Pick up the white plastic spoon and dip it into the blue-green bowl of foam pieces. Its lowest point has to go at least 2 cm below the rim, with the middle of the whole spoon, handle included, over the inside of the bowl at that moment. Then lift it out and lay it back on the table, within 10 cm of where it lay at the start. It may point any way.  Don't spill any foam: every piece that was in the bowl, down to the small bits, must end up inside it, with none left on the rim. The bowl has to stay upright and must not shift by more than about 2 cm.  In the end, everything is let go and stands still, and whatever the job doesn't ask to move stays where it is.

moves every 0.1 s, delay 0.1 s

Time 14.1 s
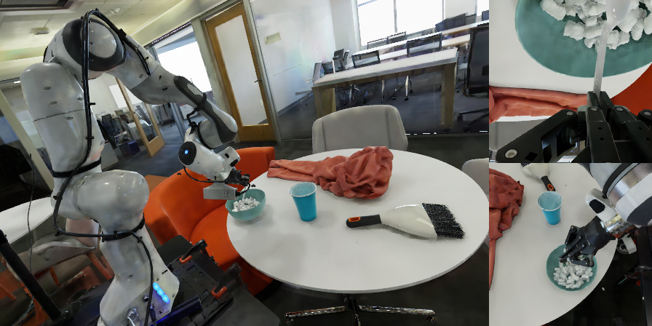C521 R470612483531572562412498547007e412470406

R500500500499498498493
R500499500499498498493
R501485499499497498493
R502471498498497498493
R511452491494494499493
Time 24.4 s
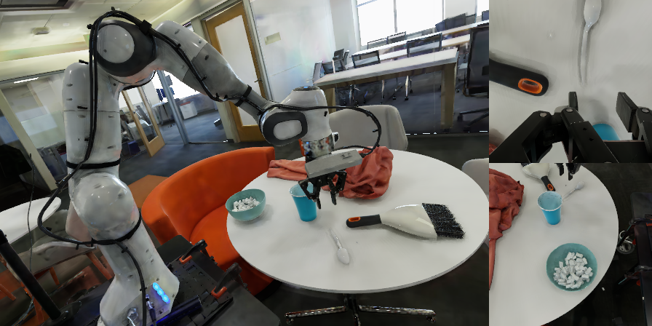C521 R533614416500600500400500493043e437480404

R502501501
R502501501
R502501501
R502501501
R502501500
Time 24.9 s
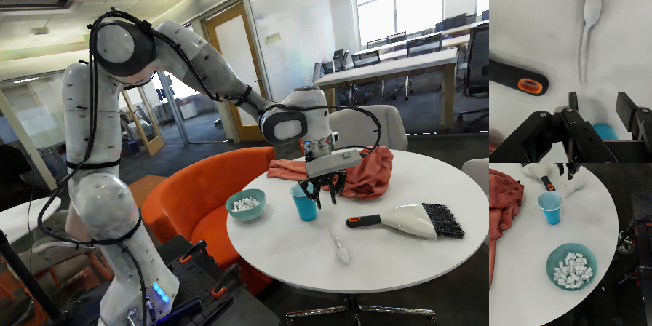C521 R533614416500600500400500492043e437480404

R502501500
R502501500
R502501500
R502501500
R502501500
R502501499
done
